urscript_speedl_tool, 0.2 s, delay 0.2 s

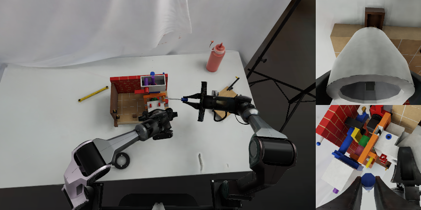R 117 741 371, -88 37 30, -8 50 -86, 14. L -10 820 335, -7 87 49, -99 -1 -13, 78. Camera 940, -1 91 42, 100 1 0

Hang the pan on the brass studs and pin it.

speedl(in_tool([0.114, 0.037, 0.029, -0.21, 0.26, -0.07]), a=5) # right
rq_move(255) # right
speedl(in_tool([0.000, 0.000, 0.000, 0.00, 0.00, 0.00]), a=5) # left
rq_move(161) # left
